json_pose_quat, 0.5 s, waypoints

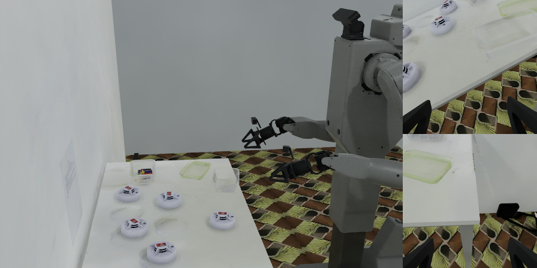R 479 -242 87, 90 -4 -44, -5 -100 -1, 75. L 456 201 114, 88 -26 -41, -38 -89 -26, 78. Base. Camera 911 1770 884, -10 -93 -34, -99 10 0
{"right": {"position": [0.479, -0.242, 0.087], "rotation": [0.009, 0.849, -0.022, 0.527], "gripper": 0.075}, "left": {"position": [0.456, 0.201, 0.114], "rotation": [0.002, 0.804, -0.237, 0.545], "gripper": 0.078}, "base": [0.000, 0.000, 0.000]}

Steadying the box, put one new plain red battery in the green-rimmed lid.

{"right": {"position": [0.522, -0.225, 0.095], "rotation": [0.000, 0.873, -0.045, 0.486], "gripper": 0.059}, "left": {"position": [0.467, 0.166, 0.133], "rotation": [0.004, 0.757, -0.407, 0.510], "gripper": 0.068}}
